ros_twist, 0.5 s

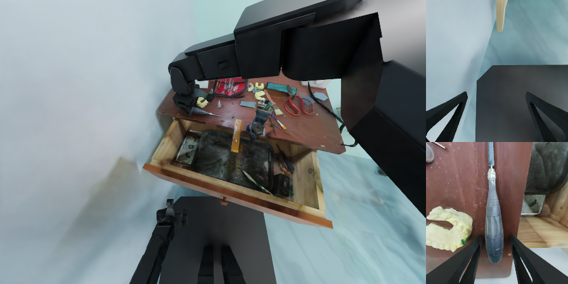R 589 116 12, -1 1 -100, -96 29 1, 48. L 221 224 -363, 50 0 -86, -1 -100 -1, 99. Base. Camera 219 24 382, 50 0 -87, -1 -100 0

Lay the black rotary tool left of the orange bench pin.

right_twist: {linear: {x: 0.000, y: 0.003, z: 0.136}, angular: {x: -0.02, y: 0.01, z: -0.01}}
right_gripper: {position: 0.048}
left_twist: {linear: {x: 0.000, y: 0.000, z: 0.000}, angular: {x: 0.00, y: 0.00, z: 0.00}}
left_gripper: {position: 0.099}
cmd_vel: {linear: {x: 0.000, y: 0.000}, angular: {z: 0.000}}
